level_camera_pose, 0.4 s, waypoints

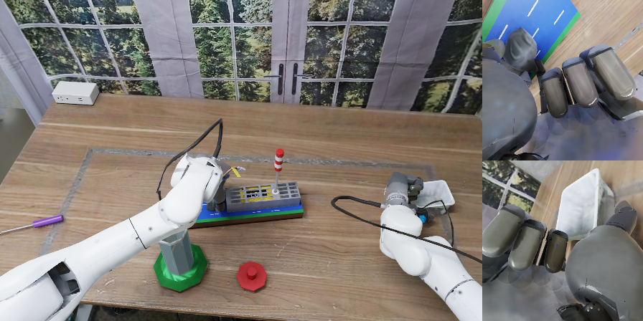R 484 830 567, 94 26 21, 22 0 -98, 88, tips -71 -114 232, -73 -219 231, -27 -144 133, -6 -146 124, 10 -148 125. L -66 824 558, -22 96 -16, -14 13 98, 42, tips -66 139 224, -66 193 225, -29 150 123, -9 152 120, 9 156 115. Camera 878, 0 76 65, 100 0 0
R621707392594526521522500402088t500500500i500500500m500500500r500500500l500500500 L483706390478596484486513598042t500500500i500500500m500500500r500500500l500500500

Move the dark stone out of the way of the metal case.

R609695390594526521522500402090 L483707389478596483485514598000t502503499i501497500
